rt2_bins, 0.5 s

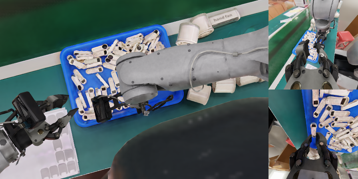R 303 -1 59, -9 0 -100, 100 0 -9, 13. L 310 162 255, 35 -89 -29, -93 -36 0, 23. Camera 183 42 1022, 16 -4 -99, -26 -96 0

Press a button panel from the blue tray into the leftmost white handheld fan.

0 126 125 156 163 93 171 255 127 125 127 128 116 124 207
